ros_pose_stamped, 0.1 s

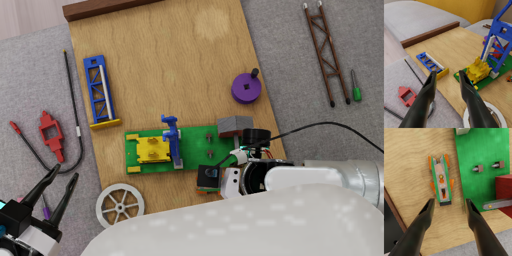R 204 -63 76, 15 25 -96, 95 -29 8, 35. L 252 195 161, 76 -58 -29, -61 -79 0, 25. Camera 163 17 781, 19 -4 -98, -20 -98 0
right_pose: {position: {x: 0.2039, y: -0.0634, z: 0.0764}, orientation: {x: -0.791, y: -0.594, z: -0.137, w: 0.054}}
right_gripper: {position: 0.0348}
left_pose: {position: {x: 0.2520, y: 0.1946, z: 0.1614}, orientation: {x: 0.760, y: -0.258, z: 0.566, w: 0.190}}
left_gripper: {position: 0.0253}

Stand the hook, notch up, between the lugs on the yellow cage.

right_pose: {position: {x: 0.2035, y: -0.0558, z: 0.0725}, orientation: {x: -0.787, y: -0.606, z: -0.110, w: 0.044}}
right_gripper: {position: 0.0357}
left_pose: {position: {x: 0.2520, y: 0.1946, z: 0.1614}, orientation: {x: 0.760, y: -0.258, z: 0.566, w: 0.189}}
left_gripper: {position: 0.0250}
